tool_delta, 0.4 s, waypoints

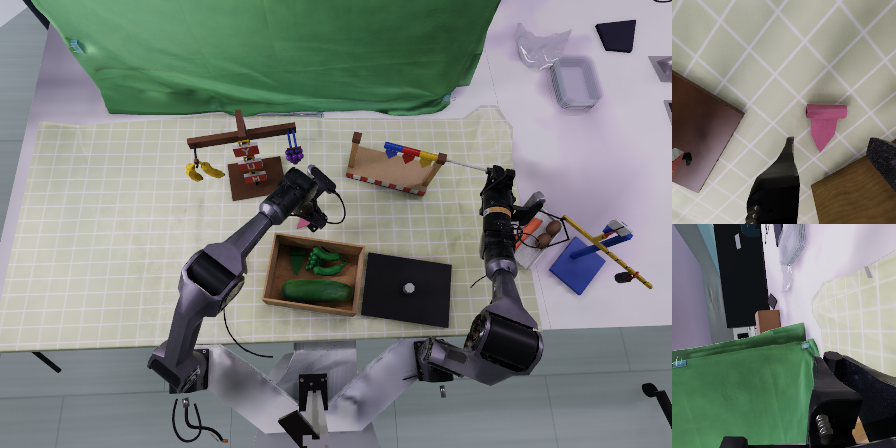R 437 859 410, 24 34 91, -7 94 -33, 17. L -25 994 342, 3 100 4, 70 1 -71, 72. Camera 1045, 5 95 30, 100 -6 0

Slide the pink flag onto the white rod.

R498500501500499500494 L497501537499499500476
